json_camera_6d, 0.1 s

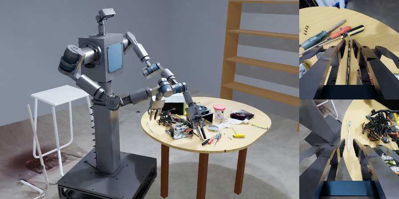R 22 126 1927, -15 63 76, 95 -12 29, 24. L 344 246 1842, 33 93 -17, -88 24 -41, 21. Camera 883, 0 -94 -34
{"right": {"position": [0.022, 0.126, 1.927], "rotation": [-0.277, -0.763, 0.584, 0.948, -0.120, 0.294], "gripper": 0.024}, "left": {"position": [0.344, 0.246, 1.842], "rotation": [0.339, -0.280, -0.898, -0.882, 0.236, -0.407], "gripper": 0.021}}

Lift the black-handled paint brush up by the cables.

{"right": {"position": [0.022, 0.126, 1.927], "rotation": [-0.278, -0.763, 0.583, 0.948, -0.120, 0.294], "gripper": 0.026}, "left": {"position": [0.344, 0.246, 1.842], "rotation": [0.341, -0.281, -0.897, -0.883, 0.232, -0.408], "gripper": 0.020}}
